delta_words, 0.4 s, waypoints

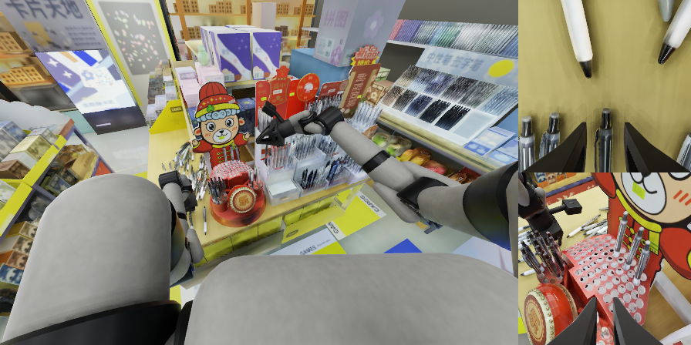R 6 345 515, -84 53 10, 13 1 99, 10. L -307 656 401, -6 99 13, 92 0 40, 25. Base. Camera 676, 1 71 71, 100 -2 0

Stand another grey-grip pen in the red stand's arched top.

R right 0 tipaway 0 open 1 L down 8 near 2 tipaway 0 open 2 B500500500
